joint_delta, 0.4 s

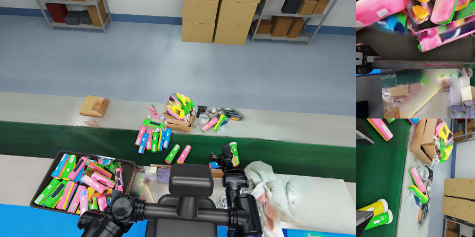R joints 12 -9 1 -123 -4 55 5, 464 -224 171, 81 12 -58, 16 -99 2, 107. L joints 83 29 31 -144 40 47 6, 62 377 114, 32 2 -95, -9 -99 -5, 0. Camera -122 34 1388, 57 3 -82, 8 -100 2

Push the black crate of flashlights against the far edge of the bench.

L483490476479519521520500
